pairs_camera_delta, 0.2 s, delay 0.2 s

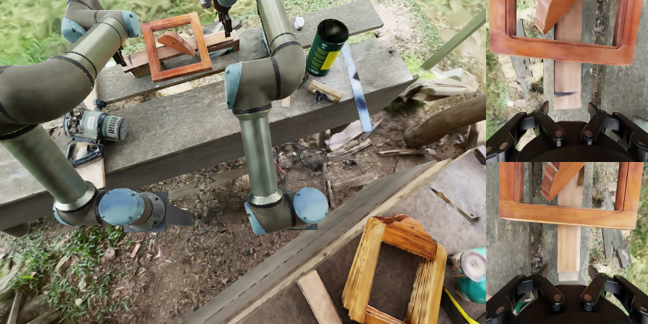R -83 -600 1063, -1 28 96, -33 -91 26, 87. L -523 -453 1026, -1 29 96, 33 91 -27, 87. Camera 984, 1 -28 -96

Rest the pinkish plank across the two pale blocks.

R: position x=+1 y=-8 z=-27 rotation rx=+0.1 ry=+0.0 rz=+0.0 grip=+1 | L: position x=+0 y=-8 z=-28 rotation rx=+0.2 ry=+0.0 rz=+0.0 grip=+1
